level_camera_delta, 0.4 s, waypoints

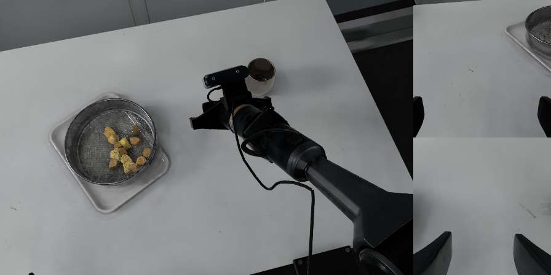R 31 644 339, -28 73 62, 94 7 33, 51. L -351 636 -23, -26 43 87, 97 8 25, 100. Camera 765, 0 93 38, 100 0 0

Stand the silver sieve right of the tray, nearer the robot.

R364524445470507483484 L500500500
